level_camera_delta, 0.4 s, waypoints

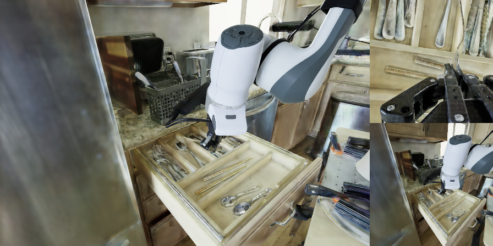R 72 334 467, -7 93 37, 69 -22 69, 7. Camera 343, -2 46 89, 100 5 0

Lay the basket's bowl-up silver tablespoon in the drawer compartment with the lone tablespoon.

R497506500501500500493
